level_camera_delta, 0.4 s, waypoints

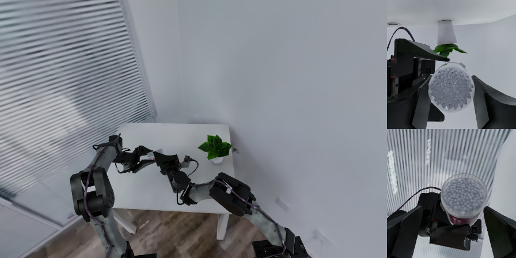R -199 699 493, -41 -21 89, 0 97 23, 87. L -236 718 505, 72 63 27, -26 -12 96, 52. Camera 867, -2 71 70, 100 3 0

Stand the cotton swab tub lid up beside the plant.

R481513512497497493500 L503501497496500498487
